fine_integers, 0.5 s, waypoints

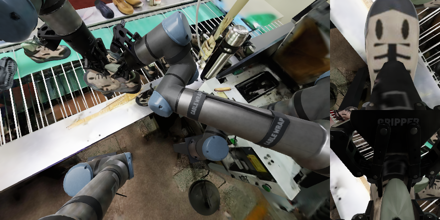R 392 103 365, 19 72 -67, 97 -25 0, 54. L 402 132 369, -5 -20 -98, 97 -25 0, 35. Camera 65 -7 757, 30 -16 -94, -19 -98 10
39181,10287,36510,-19651,-15216,-8785,5412,40213,13238,36921,23732,18398,-2500,3521

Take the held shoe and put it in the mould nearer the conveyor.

39220,10304,36158,-19685,-15214,-8821,596,40140,13333,36858,23766,18429,-2506,25
